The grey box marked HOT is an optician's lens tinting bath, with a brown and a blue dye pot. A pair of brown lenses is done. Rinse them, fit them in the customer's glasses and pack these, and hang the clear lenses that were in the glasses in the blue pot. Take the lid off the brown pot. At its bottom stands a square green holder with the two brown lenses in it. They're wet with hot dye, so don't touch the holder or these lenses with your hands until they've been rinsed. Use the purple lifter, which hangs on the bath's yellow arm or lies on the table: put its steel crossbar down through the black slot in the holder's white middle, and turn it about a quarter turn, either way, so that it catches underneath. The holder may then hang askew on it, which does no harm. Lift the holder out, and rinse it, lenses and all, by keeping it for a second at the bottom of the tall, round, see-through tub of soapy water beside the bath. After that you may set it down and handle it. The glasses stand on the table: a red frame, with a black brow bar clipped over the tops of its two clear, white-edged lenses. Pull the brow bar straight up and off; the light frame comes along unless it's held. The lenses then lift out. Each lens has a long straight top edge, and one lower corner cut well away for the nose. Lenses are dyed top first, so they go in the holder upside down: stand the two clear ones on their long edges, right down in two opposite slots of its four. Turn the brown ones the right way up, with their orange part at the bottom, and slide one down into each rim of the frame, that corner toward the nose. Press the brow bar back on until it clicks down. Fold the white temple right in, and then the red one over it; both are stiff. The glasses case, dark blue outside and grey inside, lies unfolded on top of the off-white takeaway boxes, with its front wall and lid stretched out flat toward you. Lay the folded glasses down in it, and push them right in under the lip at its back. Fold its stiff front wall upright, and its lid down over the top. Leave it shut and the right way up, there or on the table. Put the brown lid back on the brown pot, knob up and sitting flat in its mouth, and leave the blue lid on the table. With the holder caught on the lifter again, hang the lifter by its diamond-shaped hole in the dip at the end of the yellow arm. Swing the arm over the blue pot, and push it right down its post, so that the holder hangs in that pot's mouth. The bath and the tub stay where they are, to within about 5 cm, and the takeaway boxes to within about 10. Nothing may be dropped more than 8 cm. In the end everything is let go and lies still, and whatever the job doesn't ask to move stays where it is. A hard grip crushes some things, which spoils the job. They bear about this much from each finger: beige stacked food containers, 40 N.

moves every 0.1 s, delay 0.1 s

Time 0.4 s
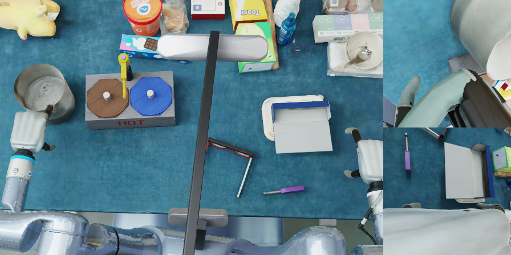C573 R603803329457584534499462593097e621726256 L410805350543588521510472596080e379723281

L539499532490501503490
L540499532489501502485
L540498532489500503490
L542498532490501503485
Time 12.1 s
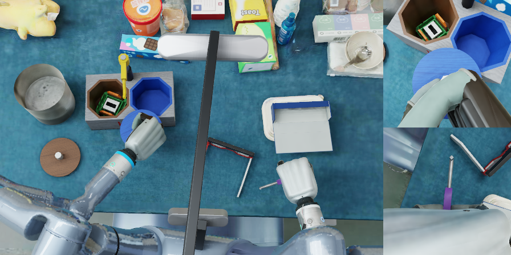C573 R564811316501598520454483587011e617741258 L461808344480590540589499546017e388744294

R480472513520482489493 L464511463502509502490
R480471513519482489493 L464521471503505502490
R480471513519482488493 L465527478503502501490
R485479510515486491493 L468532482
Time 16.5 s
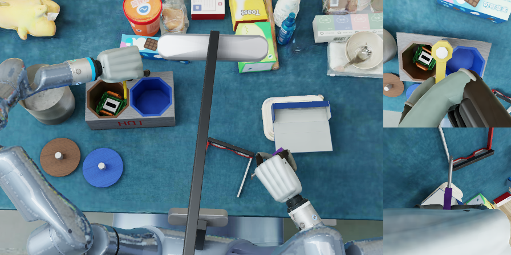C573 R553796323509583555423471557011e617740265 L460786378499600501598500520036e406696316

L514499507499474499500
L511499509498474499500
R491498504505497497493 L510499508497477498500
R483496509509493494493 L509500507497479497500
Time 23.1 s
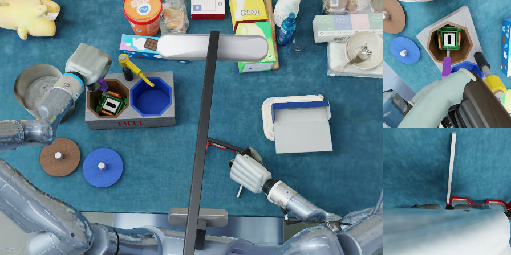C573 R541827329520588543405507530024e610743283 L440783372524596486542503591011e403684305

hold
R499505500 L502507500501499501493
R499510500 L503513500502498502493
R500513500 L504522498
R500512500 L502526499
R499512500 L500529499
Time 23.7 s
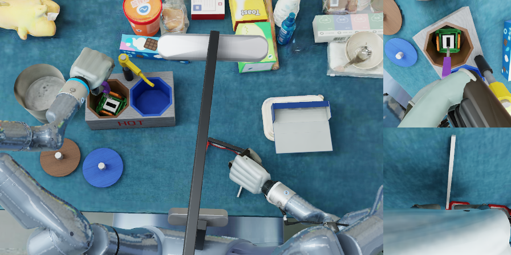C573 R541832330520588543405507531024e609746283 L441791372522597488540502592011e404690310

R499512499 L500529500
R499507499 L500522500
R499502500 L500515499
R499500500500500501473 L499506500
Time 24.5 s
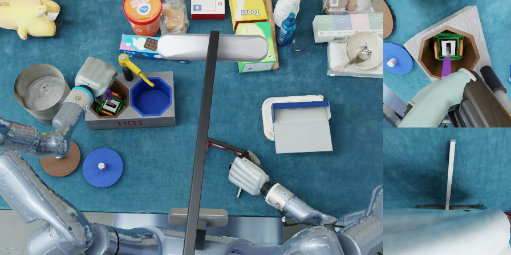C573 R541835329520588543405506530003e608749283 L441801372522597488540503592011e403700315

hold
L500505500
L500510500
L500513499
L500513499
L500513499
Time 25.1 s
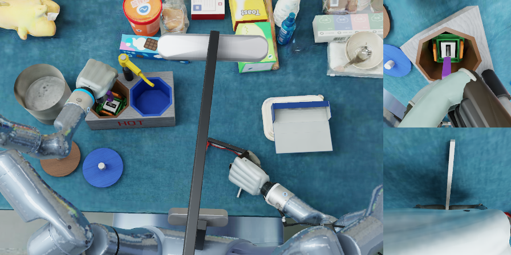C573 R541835329520588543405506530003e607748283 L441805372522597488540502592011e403703317

L500513499
R500498506500496500500 L499508500500491501493
R499497513500491500500 L500503500500482501493
R499498518502487499500 L503499501500478499493
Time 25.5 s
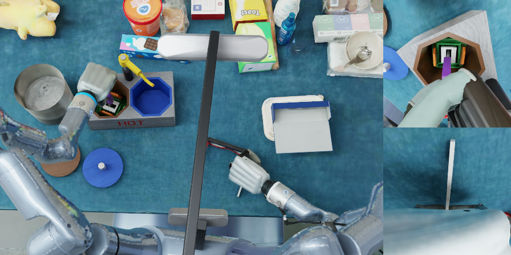C573 R541834331517589542403506525003e606747287 L440808372522597491528503596011e406708320

R498498520502486499500 L502499501500478499493
R497498520502486499500 L501500501500478499493
R497498520502486499500 L501500499500479500493
R497499517502488500500 L501500500500479500493
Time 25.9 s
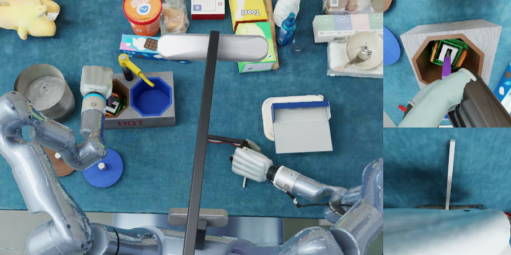C573 R541834339509589545400506507003e602743295 L440808372525597498497502600011e415714326

R496501515501489500500 L501500500500479500493
R496501507501493500500 L502500500500479500493
R497500502501497500500 L502500500500478500493
R497500498500499500528 L502500499500478500493
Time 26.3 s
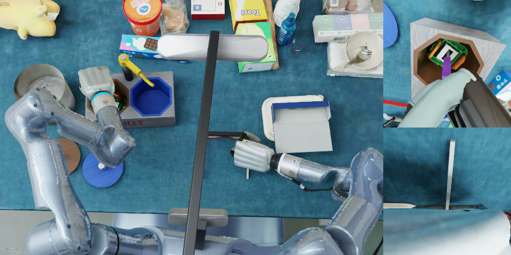C573 R540835343505588547400506498003e598742300 L440808373524597507467501594011e425719330

R498500499500500500528 L502500498499479500493
R499500499500500500518 L502501498499479499493
R500500500500500500505 L502501499500479499493
L502501498499488500493
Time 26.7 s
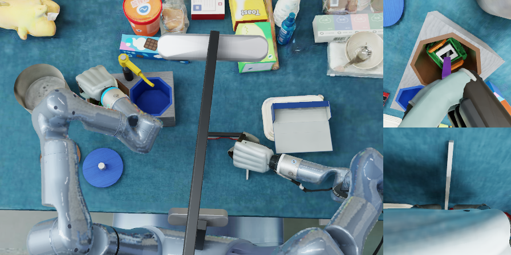C573 R540834343505588547400506498022e598742300 L440808374521597514439502579011e433723332

L503500498499497500493
hold
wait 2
R500488500 L501494500
R500476500 L501489500
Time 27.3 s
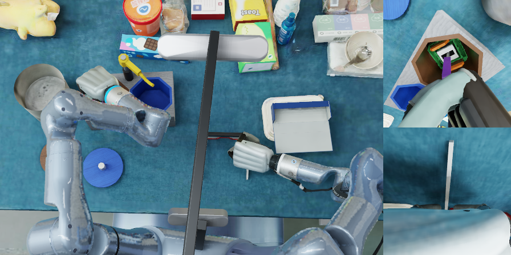C573 R540833343504588547400506498022e599740300 L441808373521597514437502578011e435723332

R500472503498504502500 L500478501500502500493
R500476504495507503500 L501471500500505500493
R499482504489514507500 L499464502501506500493
R499487505485521511500 L499462501501507500493
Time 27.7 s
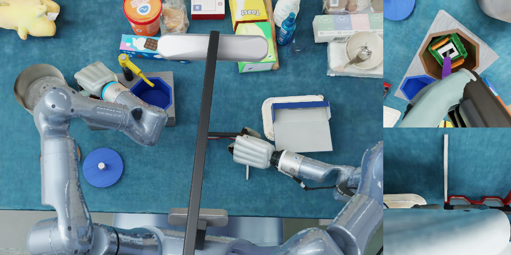C573 R539823344504592539400500508022e602733300 L441797373521597511442503582011e432716331

R499489505483524512505 L499460502501507500493
R499490504483524512505 L500460501501507500493
R498490505483524512505 L496458502501509500493
R498491504482524512500 L491456502501512500493
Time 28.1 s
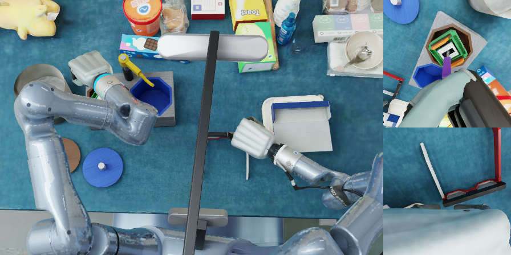C573 R538819345496599516410489542023e606730297 L441781373522597509453503588011e423703326

R498490504482524513500 L479455502501516499493
R498490504483524513500 L471456502501519499493
R498490504483524512500 L460470504501516499493
R497489504482524513500 L456485504501513499493
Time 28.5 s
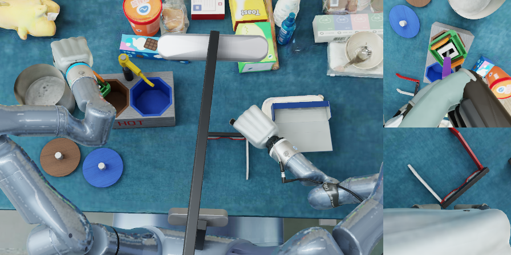C573 R538815347479598496432488573024e607729296 L430765374524597504476502597011e406687309

R496489504482524513505 L452496502500512500493
R497489505483523512505 L452498502501512500493
R497491504487517509500 L451499502500512500493
R498493504492512506500 L451500501500512501493
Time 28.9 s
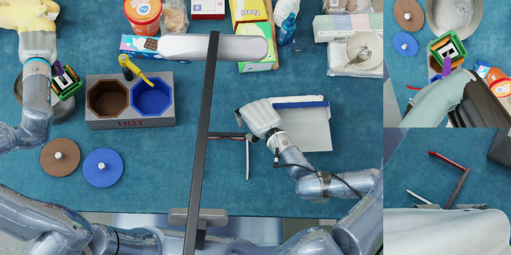C573 R536812349460590484459498591025e606726298 L411764376525597500492502600011e396680288

R499496502496506504500 L457504500500511501493
L463509498499511501493
L480512497499506500493
L493512497
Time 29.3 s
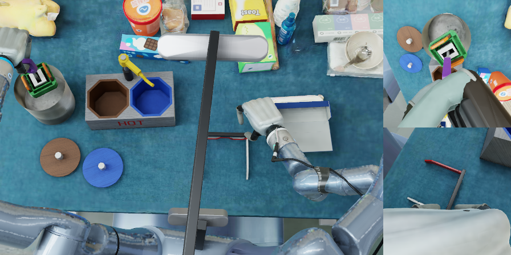C573 R536811349456588483464500593025e605725299 L396767376525597497505502600011e392681280

L502506499
hold
hold
hold
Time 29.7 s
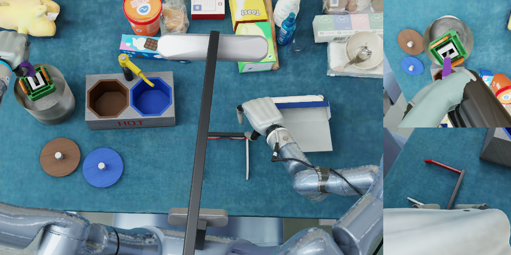C573 R536811349456588483464500593025e605725299 L397768376525597497505502600011e390684280

hold
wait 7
L500509500
L500518500
L501529499
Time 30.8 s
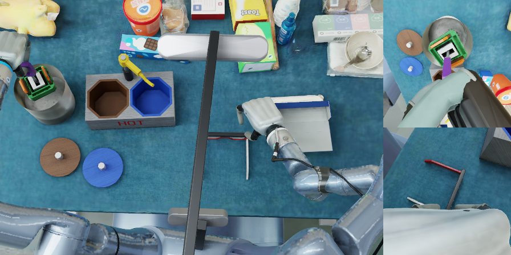C573 R536811349456588483464500593026e605725299 L397771376525597497505502600011e388687281

L500535500
L501538500
L500537500
L499536500
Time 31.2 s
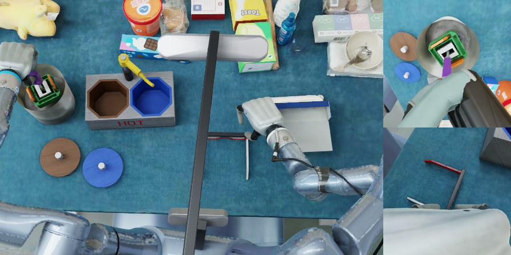C573 R536811349456588483464500593026e605725299 L397786376525597497505502600011e383699283

L499537499
L499537499
L500536499
L500527499
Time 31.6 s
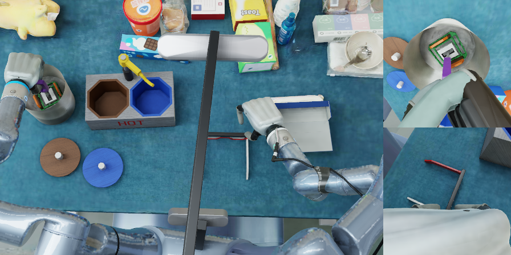C573 R536811349456588483464500593026e605725299 L397800377525597497505502600011e380712285

L499519498
L499514500
L499515499
L500509499
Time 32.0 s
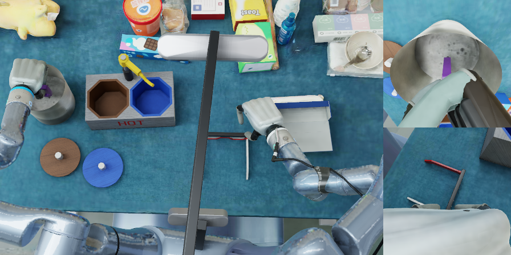C573 R536811349456588483464500593026e605725299 L397807376525597497505502600011e379720285

L499504499
L498501499
hold
hold
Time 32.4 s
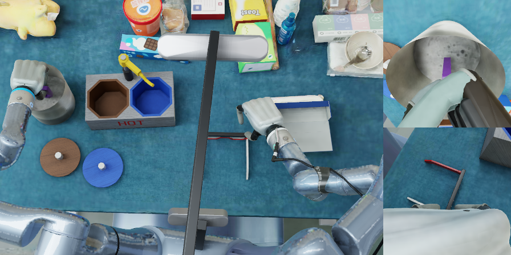C573 R536811349456588483464500593026e605725299 L396807376525597497505502600011e379721285

hold
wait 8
L500493500
L500486500
L501471501500503500493
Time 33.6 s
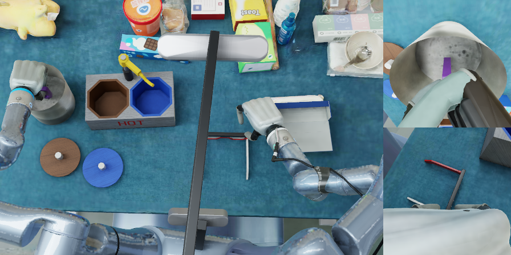C573 R536811349456588483464500593026e605725299 L396805376525597496505502600011e380716285

L502460502500506500493
L501454503501507501493
L501455501500506500493
L501456500500506500493
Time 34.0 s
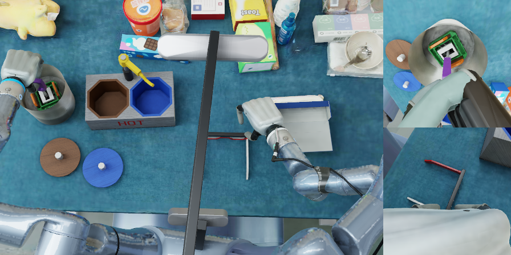C573 R536811349456588483464500593026e605725299 L396789376524597494513503599011e381703282

L501455501501507500493
L501456500501507500493
L500456500500506501493
L507463490500511501493
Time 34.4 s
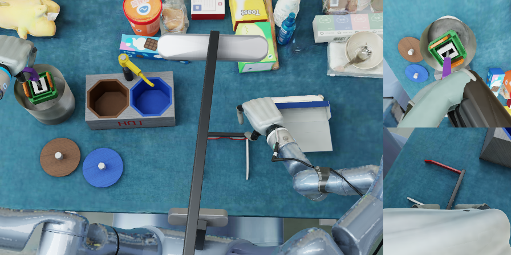C573 R536811349456588483464500593026e605725299 L396771376524597492522502598011e383694274

L515469481500515500493
L523487465499520499493
L529497457500523500493
L535505453500525499493
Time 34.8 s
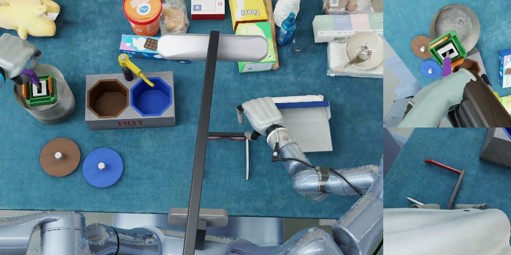C573 R536811349456588483464500593026e605725299 L406764361519597485552503585011e382697262

L536504456500525499493
L540508461500522498493
L544512465500519499493
L546517472500516499493
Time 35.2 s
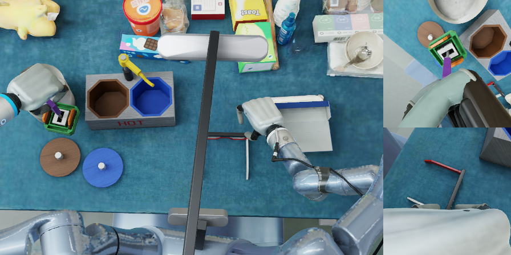C573 R536811349456588483464500593026e605725299 L420768346515597480573503568011e381705255

L547519478500515499493
L548521482501514500493
L549522483501513500493
L548522484501513500493
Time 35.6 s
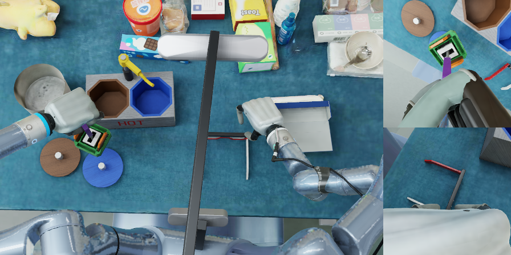C573 R536811349456588483464500593026e605725299 L439777336511597477586503551011e379710257

L548522484501514500493
L548524485501514499493
L546527487501513499493
L537528493501508500493
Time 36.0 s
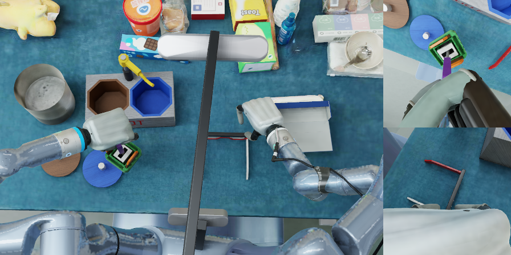C573 R536811349456588483464500593026e605725299 L458788329506597475594503534011e378716267

L530527496
L524528500
L523529501
L517525502
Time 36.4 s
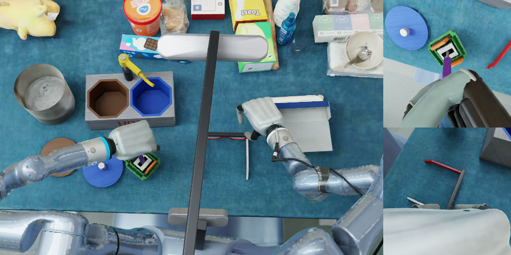C573 R536811349456588483464500593026e605725299 L468800327505597475595503532011e378722279

L512520502
L507515502
L504512501
L502511501
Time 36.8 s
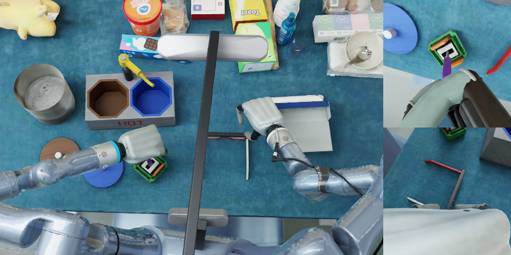C573 R536811349456588483464500593026e605725299 L470808328505597476595503532011e380728284

L502511500
L502506499
L502501499
hold
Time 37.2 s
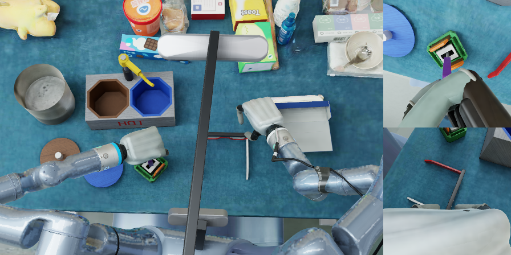C573 R536811349456588483464500593026e605725299 L470810328505597476595503532011e380733282

hold
L501499500500507499493
L500499500500515499493
L500499500500518499493
L502498498499518499493
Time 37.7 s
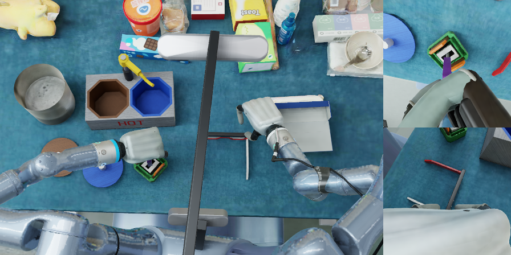C573 R536811349456588483464500593026e605725299 L469811328500597476599503513011e381738282

L503497498500518499493
L503497499500518499493
L503497499499518498493
L502497499499519498493
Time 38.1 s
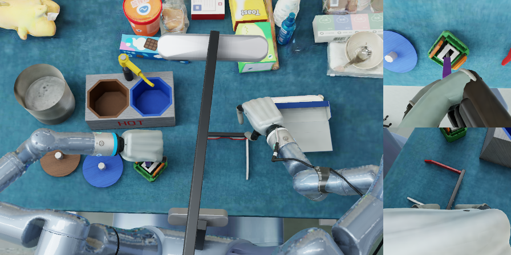C573 R536811349456588483464500593026e605725299 L469811328495597476600503491011e384741288

L503497498500519499493
L503497499500519499493
L503497499500519499493
L503496499500519499493
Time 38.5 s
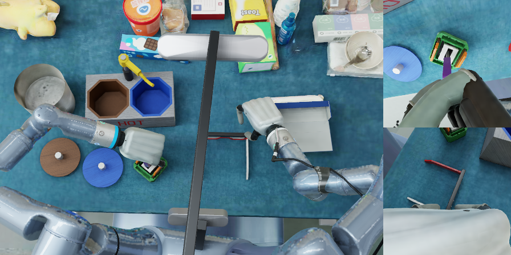C573 R536811349456588483464500593026e605725299 L469811328489597478594502465011e390743299

L503496499499518499493
L502497499499518499493
L502498497500519499493
L503498497500519499493
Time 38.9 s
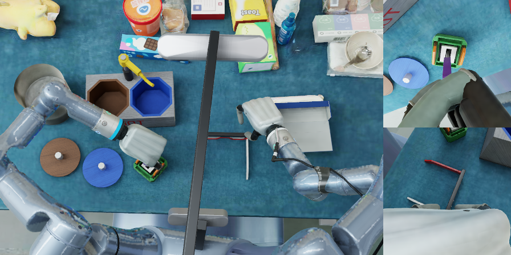C573 R536811349456588483464500593026e605725299 L469810328485597482582502442011e396743308

L499499493504512496493
L495499489508504493493
L490501488509500492493
L491501492510499492493
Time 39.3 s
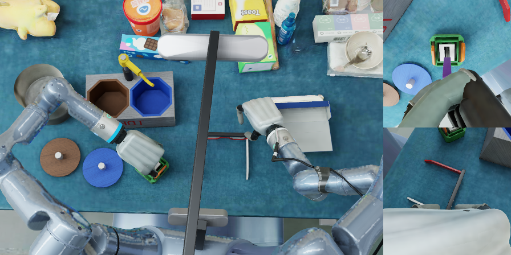C573 R536811349456588483464500593026e605725299 L467810324492599492575501434011e396744307

L492500492509499493493
L493498493509498493493
L495497496507499494493
L497497499505499496493
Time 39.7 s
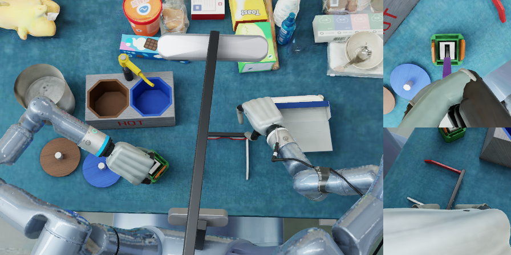C573 R536811349456588483464500593026e605725299 L464810321502600504575501434011e390745298

L501494501503500498493
L503493503
L502488504
L501485502
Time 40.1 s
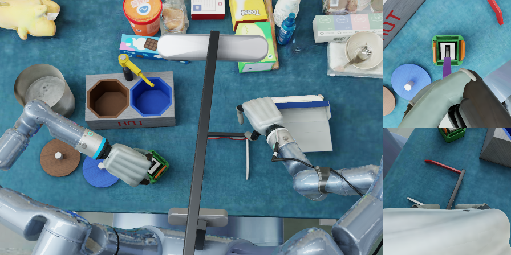C573 R536811349456588483464500593026e605725299 L464808321503600506575501434011e388745295

L500490501
L500496501
L501498500
L501498500
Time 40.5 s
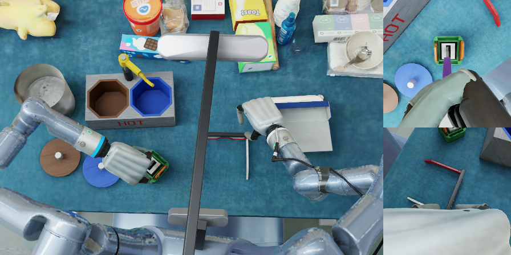C573 R536811349456588483464500593026e605725299 L464805321504600506575502434011e388743296

hold
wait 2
L503502504496499503493
L505505506493499506493
L507506508492501506493
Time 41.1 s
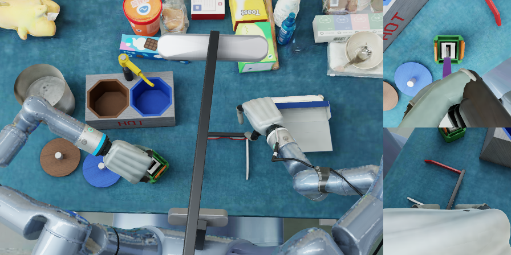C573 R536811349456588483464500593026e605725299 L465806323499600501576502435011e390743299

L507506507492501506493
L504504503495501504493
L504504502496502503493
L504505502495501504493
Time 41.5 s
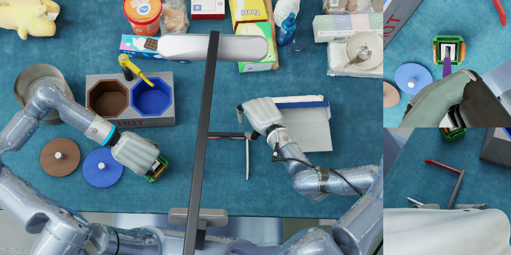C573 R536811349456588483464500593026e605725299 L467808325493599493576501435011e394742306

L505504503495501504493
L504504502495501504493
L504504502494501504493
L505504502494501504493
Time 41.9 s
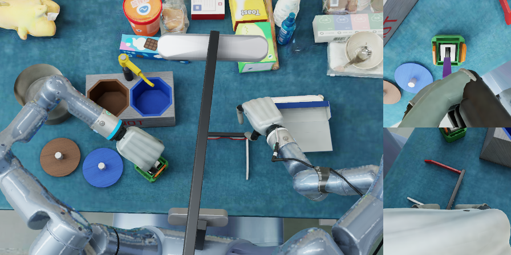C573 R536811349456588483464500593026e605725299 L468809327486598485576501435011e399742311

L504502501496501503493
L502501499
L500501498
L500501498
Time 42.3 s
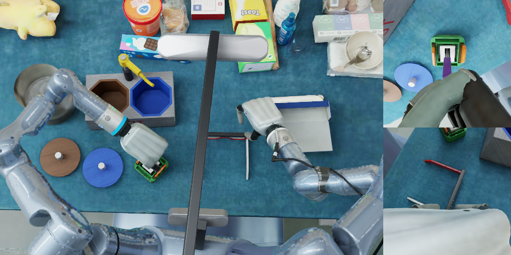C573 R536811349456588483464500593026e605725299 L469810328484597482576501435011e402742315

L500500498
L501500498
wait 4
L501500500499504500493
L502499501498509500493
L498499496502507497493
